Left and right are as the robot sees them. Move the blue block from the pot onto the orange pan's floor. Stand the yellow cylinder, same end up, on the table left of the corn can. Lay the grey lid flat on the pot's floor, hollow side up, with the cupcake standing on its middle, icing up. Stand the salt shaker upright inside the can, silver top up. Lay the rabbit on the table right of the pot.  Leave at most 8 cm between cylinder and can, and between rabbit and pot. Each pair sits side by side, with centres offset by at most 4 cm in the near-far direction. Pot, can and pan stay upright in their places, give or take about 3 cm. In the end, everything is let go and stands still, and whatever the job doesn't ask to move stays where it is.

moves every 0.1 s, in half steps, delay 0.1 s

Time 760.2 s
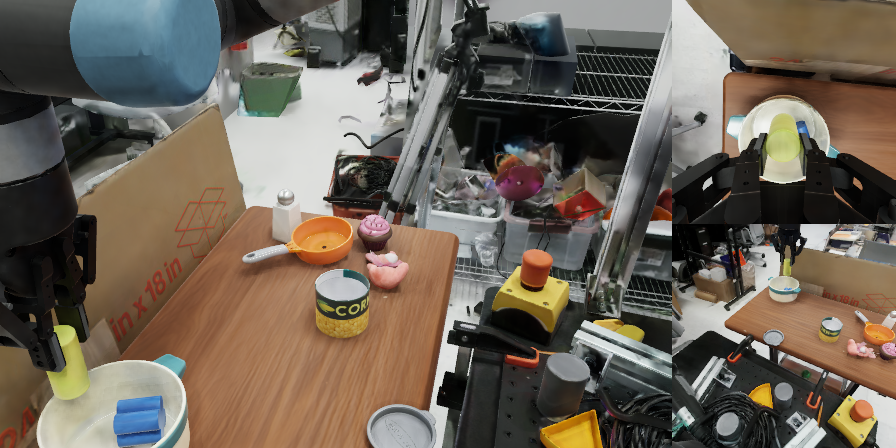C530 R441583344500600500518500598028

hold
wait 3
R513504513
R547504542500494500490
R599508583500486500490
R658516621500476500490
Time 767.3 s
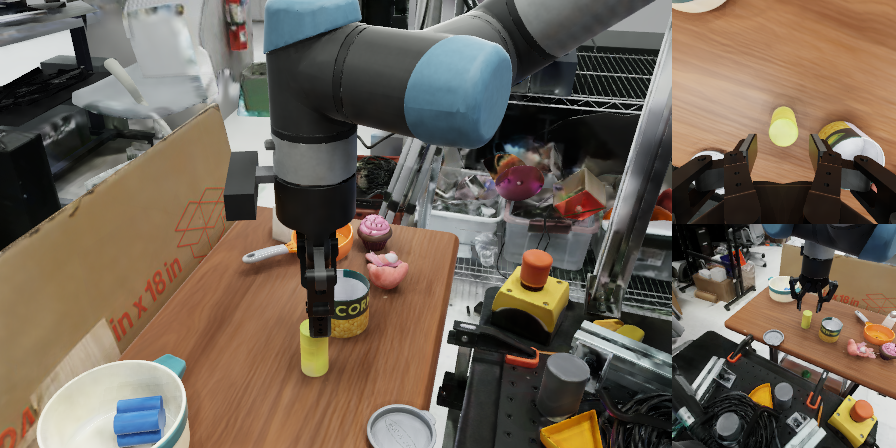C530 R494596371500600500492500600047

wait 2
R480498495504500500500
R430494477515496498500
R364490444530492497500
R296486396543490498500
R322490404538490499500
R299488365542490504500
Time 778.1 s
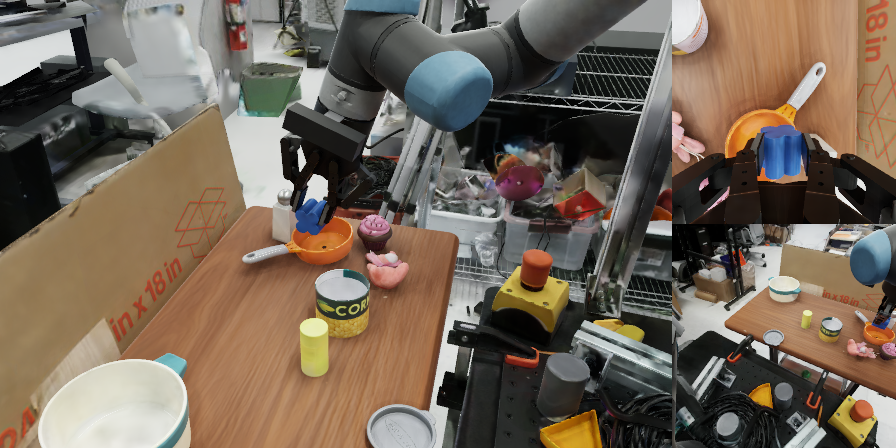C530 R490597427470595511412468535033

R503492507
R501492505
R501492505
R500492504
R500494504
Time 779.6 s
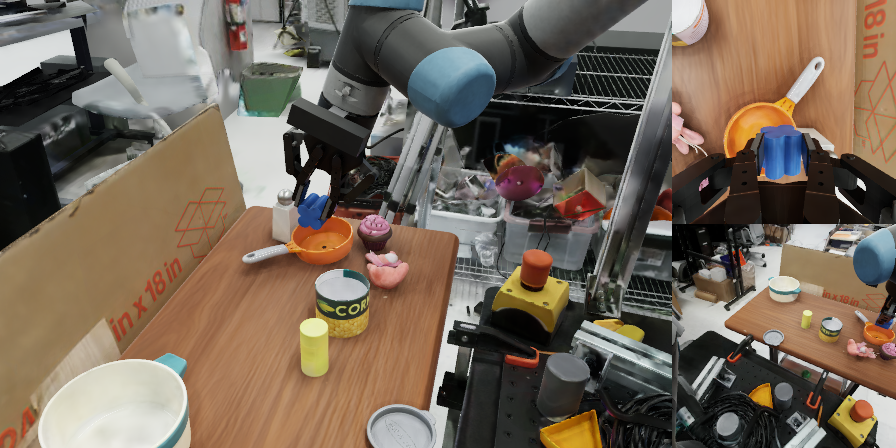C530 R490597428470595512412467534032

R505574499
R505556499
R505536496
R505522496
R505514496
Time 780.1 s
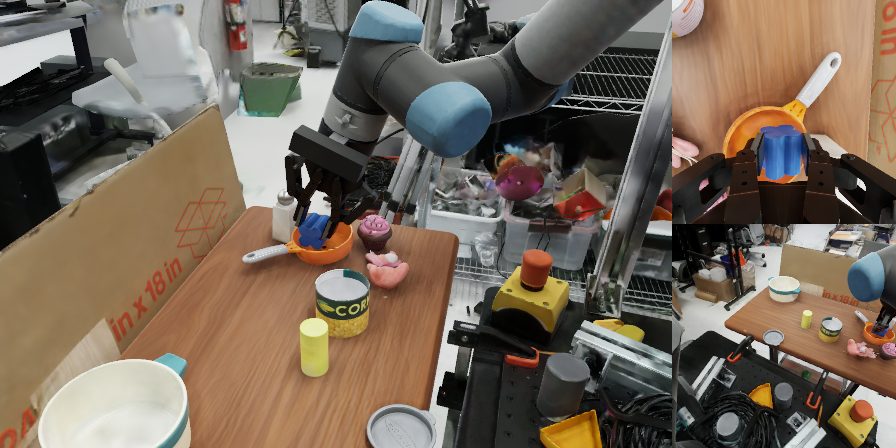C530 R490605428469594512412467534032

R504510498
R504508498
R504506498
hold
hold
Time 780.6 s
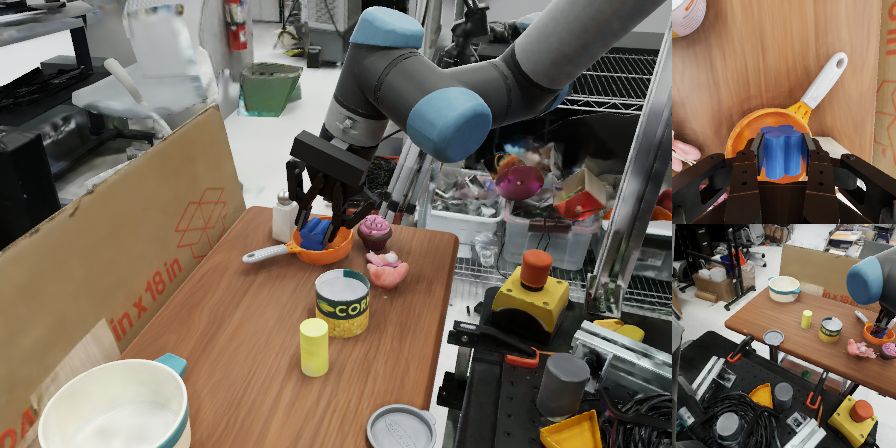C530 R491606428470595511412468534032

hold
hold
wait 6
R497498501502500501515
R497498501502500501515
R499498502502500501515
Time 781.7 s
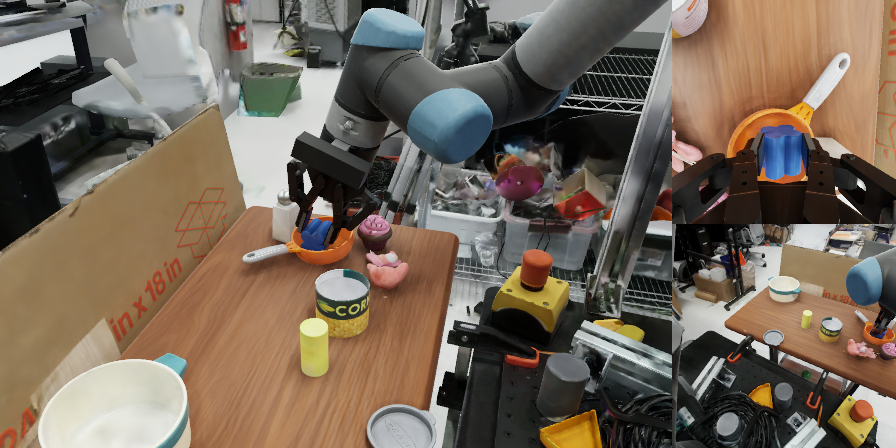C530 R491606428470595511412468534032

R500498500500500500515
R500498500500500500513
hold
hold
hold
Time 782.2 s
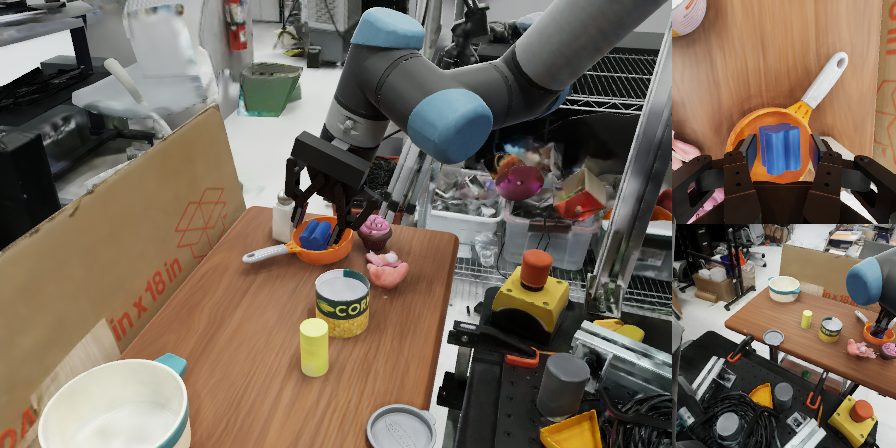C530 R491606428470595512412467534047

R509466496
R528408489
R540378484
R536394487
R528424489
R516458493
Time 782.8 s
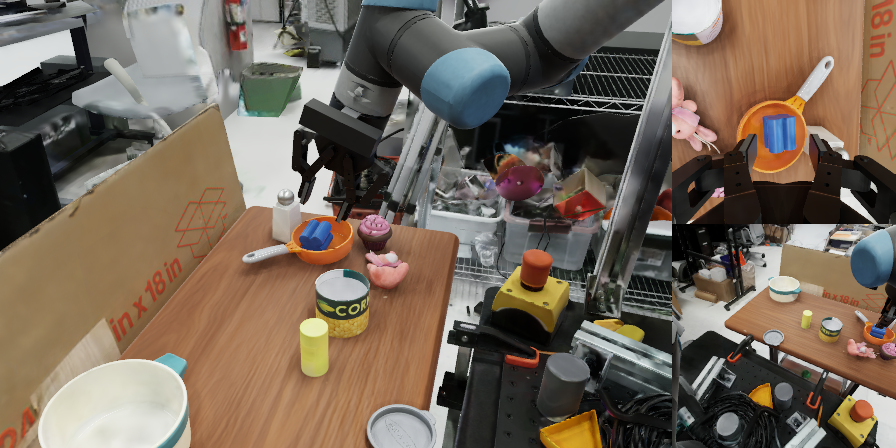C530 R495593427470595512412467534047

R509480496
R505492499
R503498499
hold
hold
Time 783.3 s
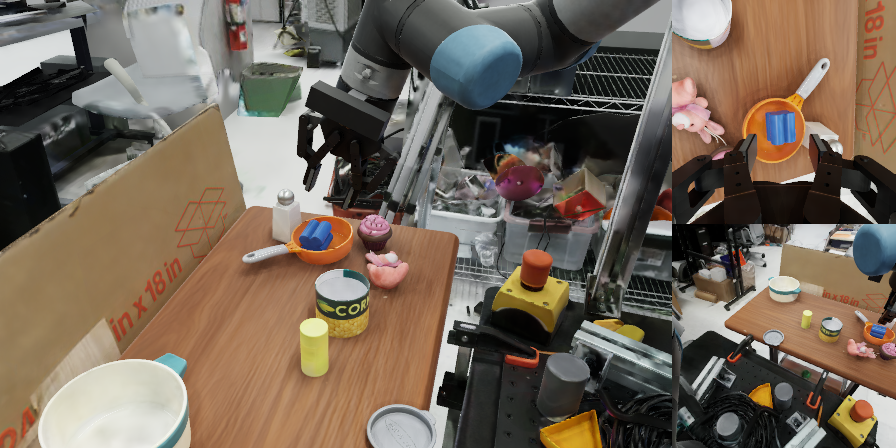C530 R496590426470595512412467534047

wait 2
R496502507499498497500
R483502520496496491500
R465504539492494481500
R447504557490490470500
R431506568488486462500
R423504570486482457500
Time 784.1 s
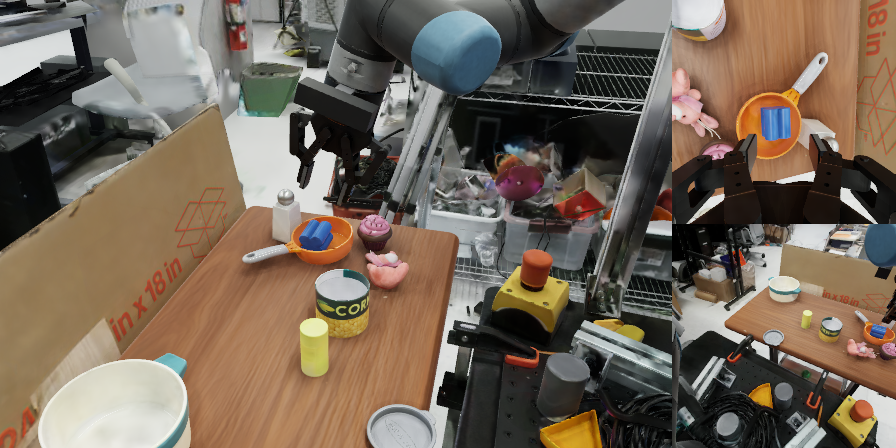C530 R492590431477597508409476533047

R421502565487480455500
R429502553489480461500
R444500539491484469500
R461500523495490478500
R476502513497494486500
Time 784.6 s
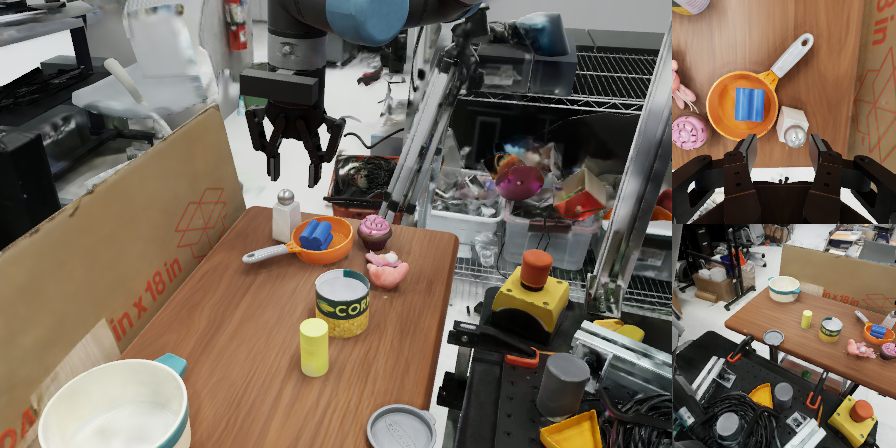C530 R482590440497600501403497525047

R485502505498496492500
R492504502
R493504500
R496504500
R496502500
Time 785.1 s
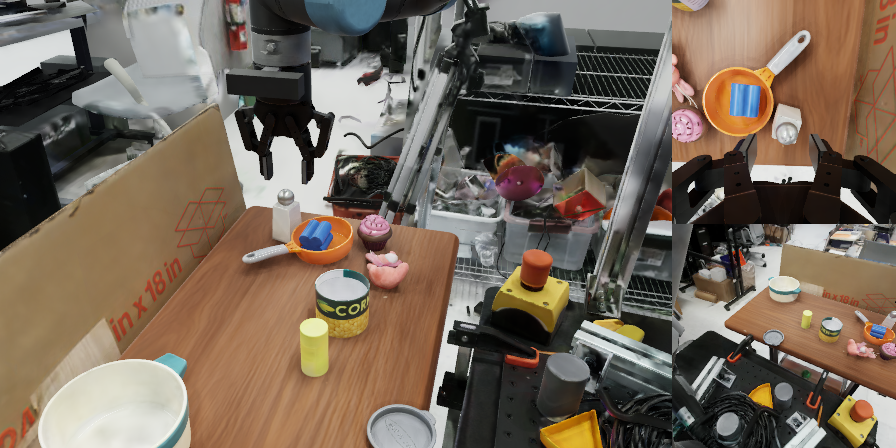C530 R481591440500600500403500524047

hold
hold
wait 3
R500516500
R498544503
R498558503
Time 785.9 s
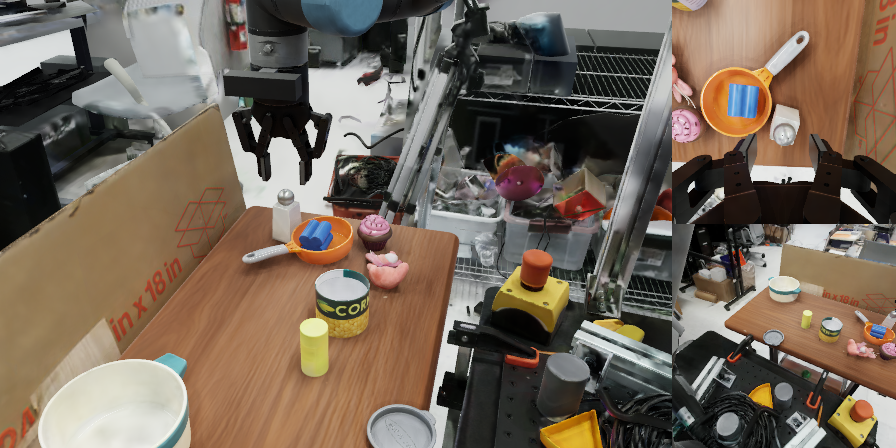C530 R480591440500600500403500523047

R499552502
R500540500
R501524498
R501514498
R501508498
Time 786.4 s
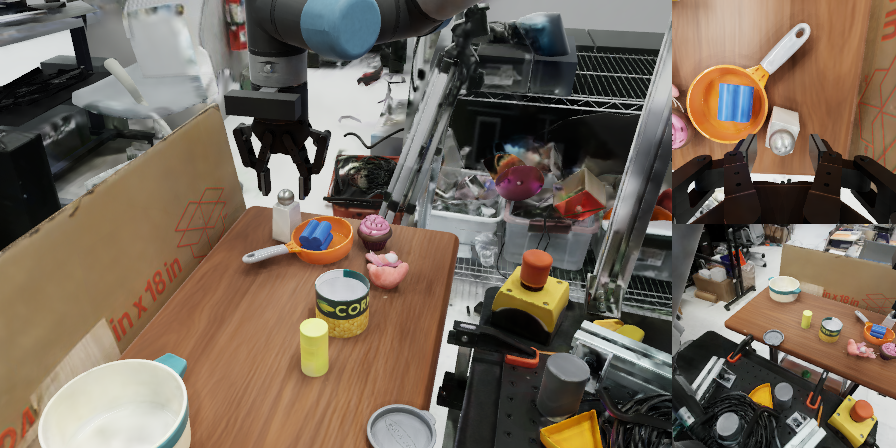C530 R480597441500600500403500523047

R501506498
R501504498
hold
hold
hold
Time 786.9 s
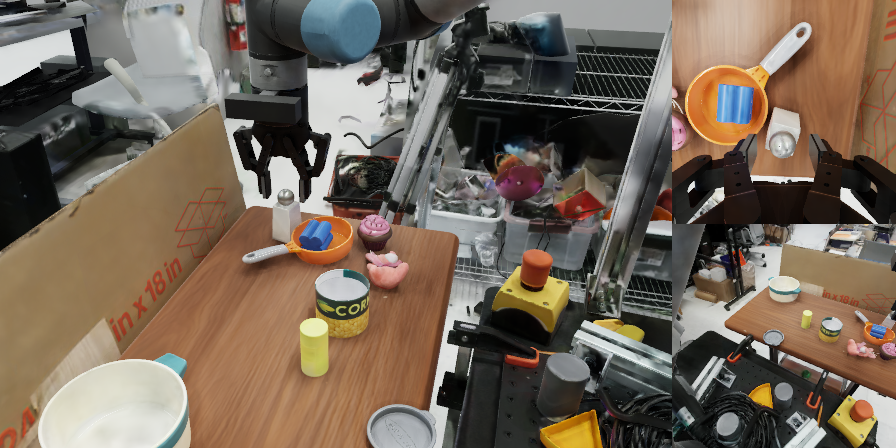C530 R480598441500600500403500523047

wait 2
R500498500500500500460
R500498500500500500460
R500498500500500500460
hold
R500498500500500500465
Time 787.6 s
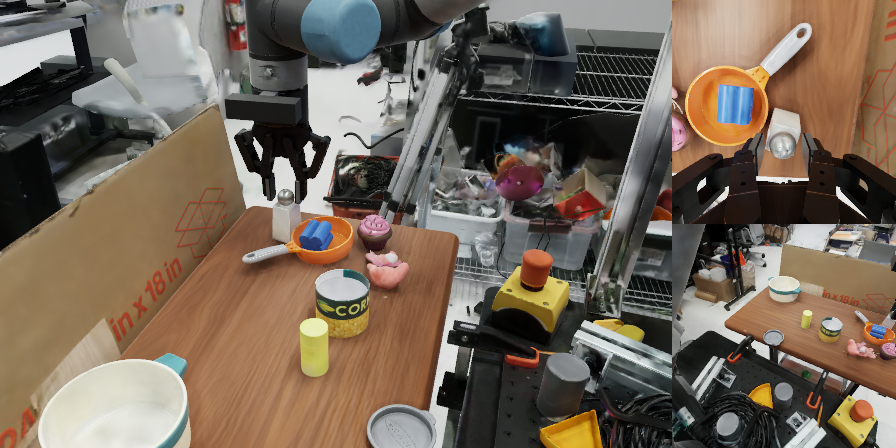C530 R480598441500600500403500523023

R500498500500500500477
R500498500500500500477
R500498500500500500477
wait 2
R499474502
R499432502
R499408502
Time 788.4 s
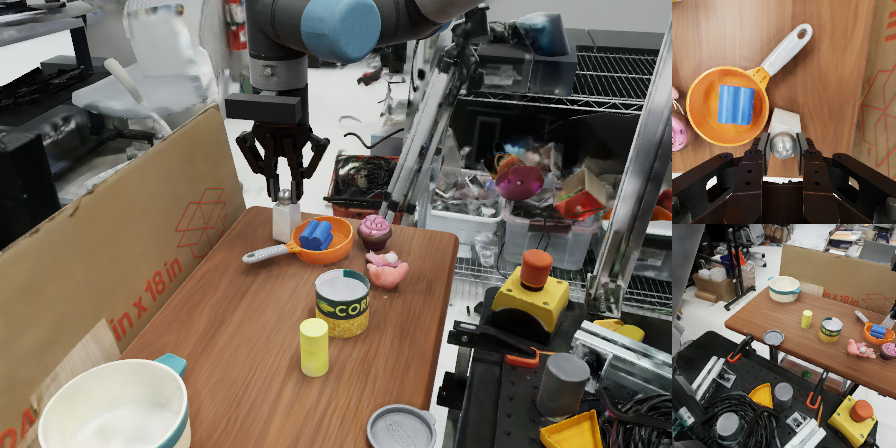C530 R480597440501600499403501523023

R499418502
R499438502
R499462502
R499478502
R499486502
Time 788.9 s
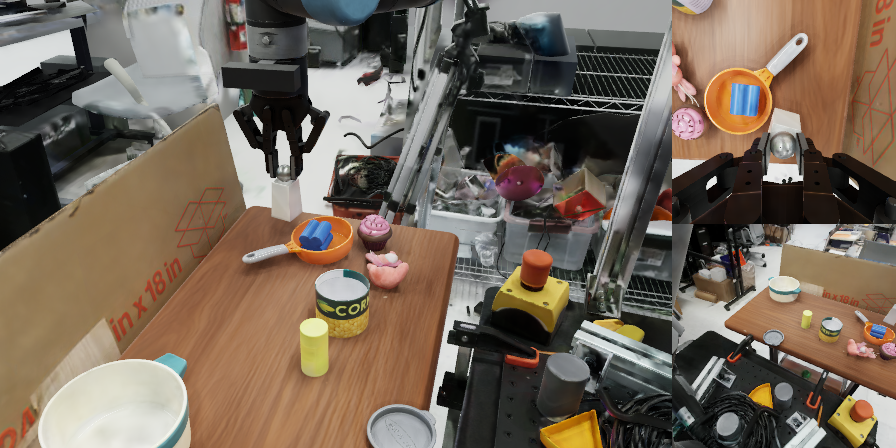C530 R480588440501600499403501523023

R499492502
R499496502
hold
hold
hold
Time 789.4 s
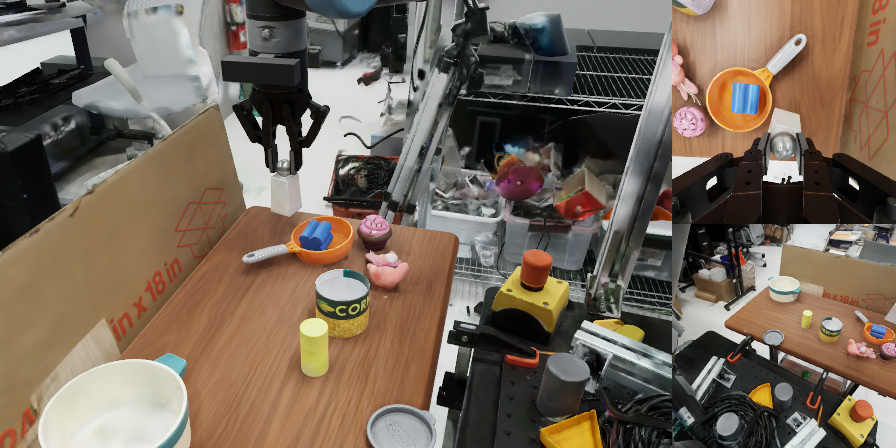C530 R480586441500600500403500523023

hold
R504498486
R514490450500496500490
R530478396500492500490
R551470337500488500490
R573468289500484500490
R593472260500482500490
R579482307500486500490
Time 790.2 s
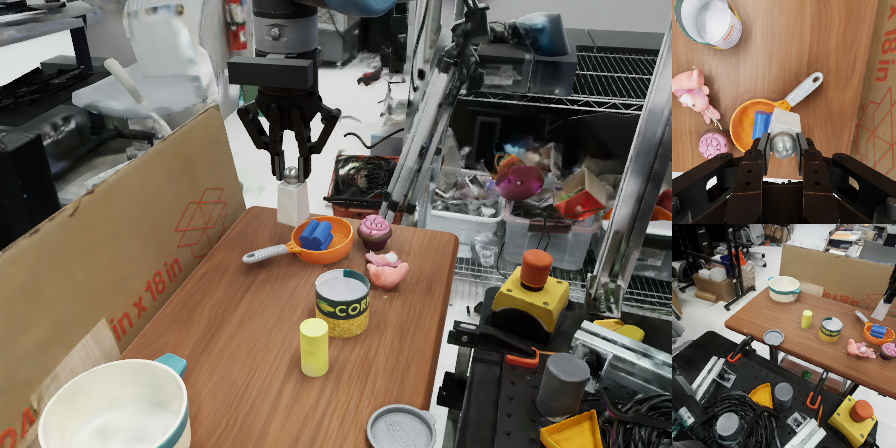C530 R486582420500600500402500518023

R585490313500486500490
R582500332500488500490
R572504361498490499490
R553506401498492499490
R534506439
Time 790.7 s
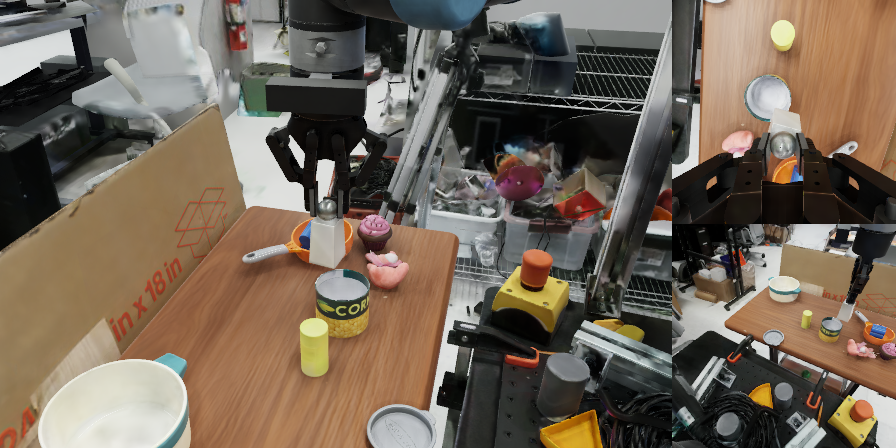C530 R498580395500600500401500512023

R519506465
R511504481
R506504490
R503504495
hold
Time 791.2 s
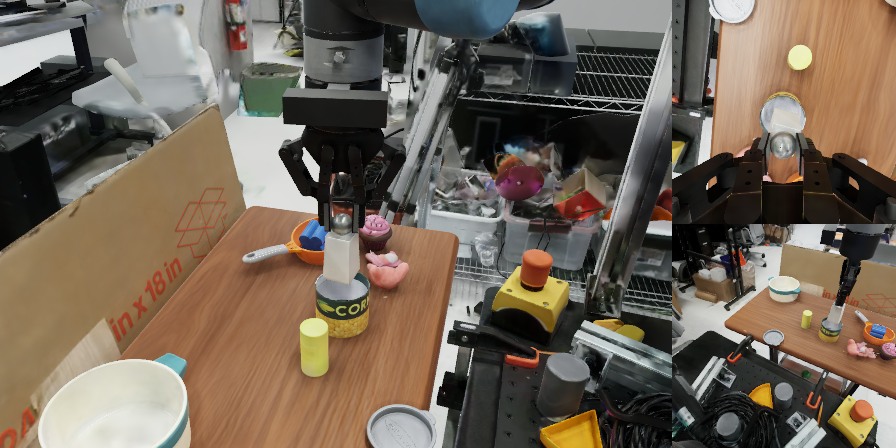C530 R500581391500600500401500511023

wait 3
R498530503
R498582503
R501610503
R502598501
R502572501
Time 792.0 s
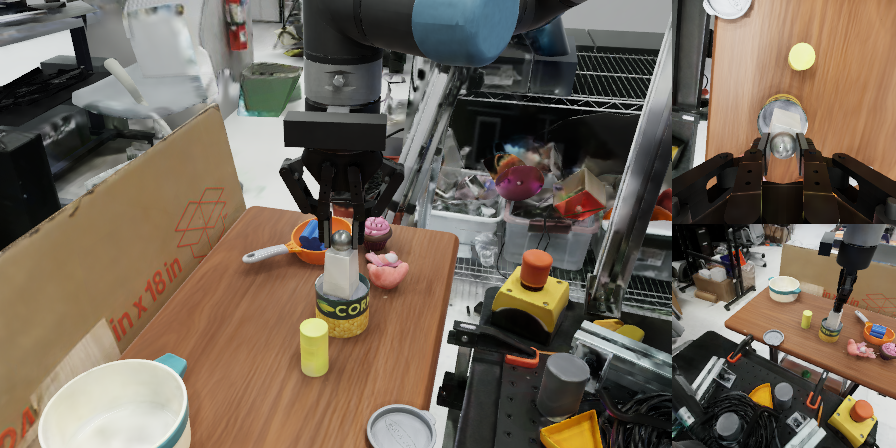C530 R500590391500600500401500510023

R503542499
R502522501
R502512501
R502506501
R502504501
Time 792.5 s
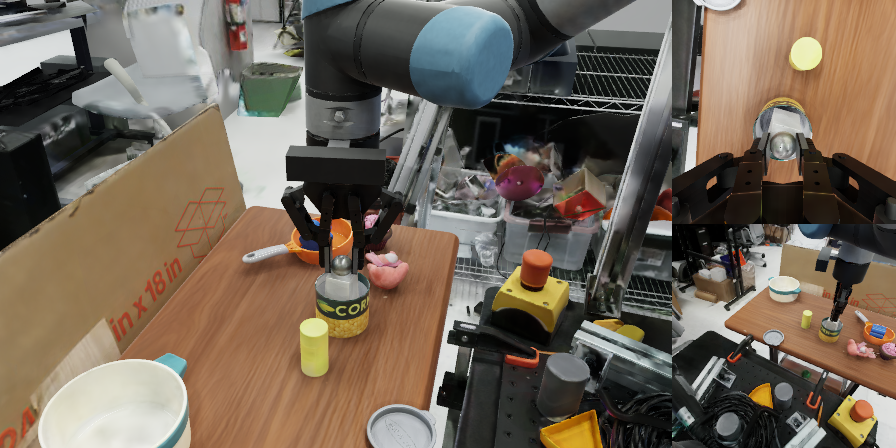C530 R500595391500600500401500510023

hold
hold
hold
hold
R500498500500500500540
R500498500500500500540
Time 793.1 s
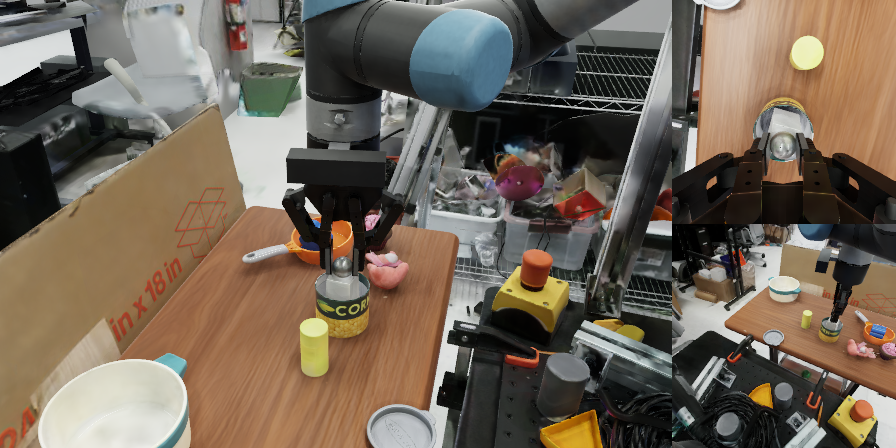C530 R500595391500600500401500510023

R500498500500500500540
R500498500500500500540
R500498500500500500540
R500498500500500500525
R499498502502500501511
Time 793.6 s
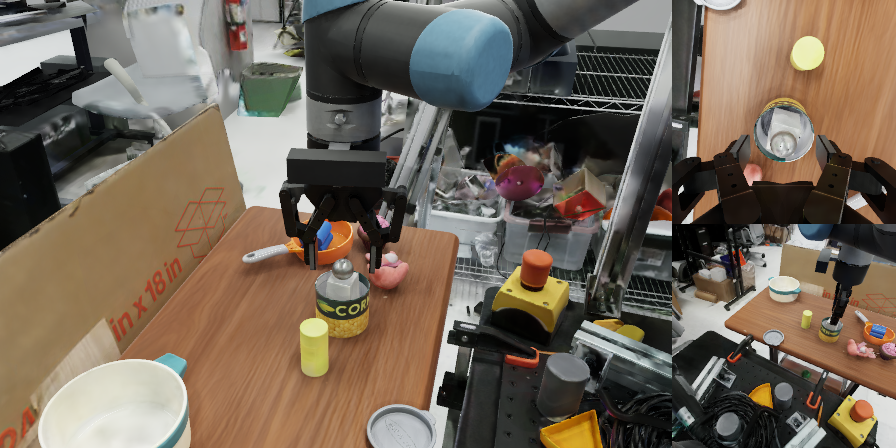C530 R500595391500600499401500510063

R499498502502500501508
hold
hold
hold
hold
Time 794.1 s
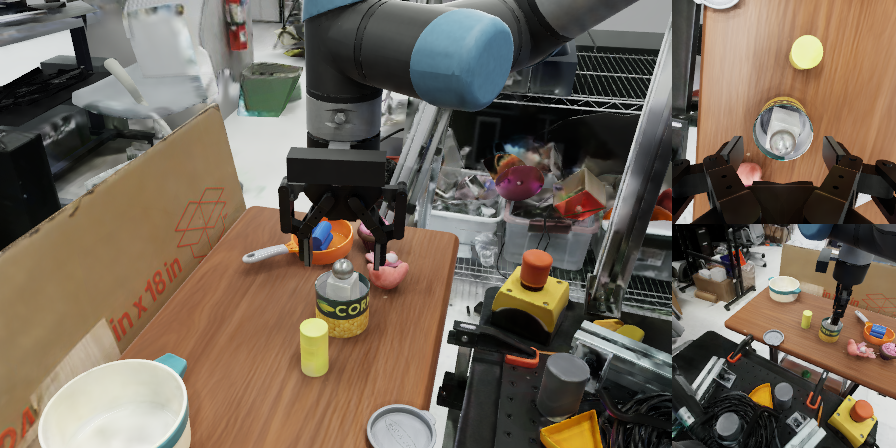C530 R500595391500600500401500510071

R501490498
R501472498
R501462498
R498466499
R498474499
R497484501
